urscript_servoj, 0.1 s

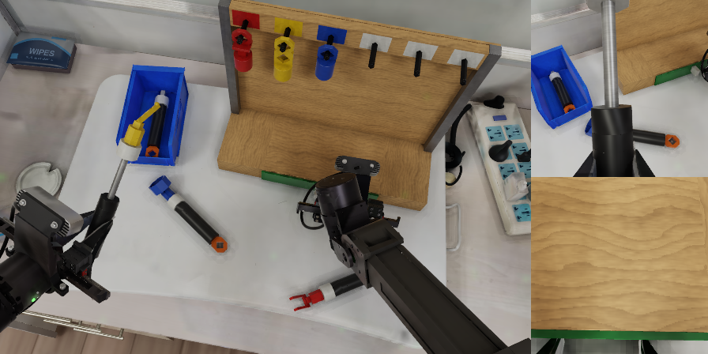R joints 32 115 79 -17 23 25, 455 -89 12, 64 -3 -77, -2 -100 2, 46. L joints 6 41 51 -36 24 12, 270 254 235, 83 -34 -44, -37 -93 0, 24. Camera 120 1 817, 40 8 -91, 19 -98 0
servoj([0.5612, 2.0098, 1.3716, -0.2937, 0.3997, 0.4433]) # right
rq_move(121) # right
servoj([0.1034, 0.7112, 0.8898, -0.6199, 0.4225, 0.2141]) # left
rq_move(185) # left

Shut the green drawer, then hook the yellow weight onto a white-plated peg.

servoj([0.5546, 2.0040, 1.3750, -0.2576, 0.4081, 0.4398]) # right
rq_move(119) # right
rq_move(255) # left
